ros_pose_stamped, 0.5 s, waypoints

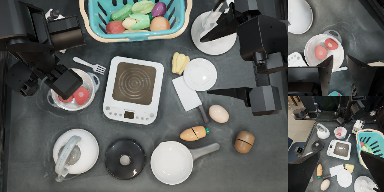R -15 -110 311, -4 76 -65, 100 4 -2, 86. L 29 234 99, -17 10 -98, 68 73 -5, 29. Camera -110 9 706, 12 -1 -99, -6 -100 0
right_pose: {position: {x: -0.0147, y: -0.1098, z: 0.3112}, orientation: {x: -0.630, y: -0.652, z: -0.286, w: 0.309}}
right_gripper: {position: 0.0860}
left_pose: {position: {x: 0.0295, y: 0.2338, z: 0.0990}, orientation: {x: -0.368, y: -0.925, z: -0.013, w: 0.099}}
left_gripper: {position: 0.0286}

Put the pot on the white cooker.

right_pose: {position: {x: -0.0147, y: -0.1097, z: 0.3114}, orientation: {x: -0.630, y: -0.652, z: -0.286, w: 0.310}}
left_pose: {position: {x: 0.0367, y: 0.2375, z: 0.1029}, orientation: {x: -0.338, y: -0.937, z: 0.009, w: 0.087}}
left_gripper: {position: 0.0291}
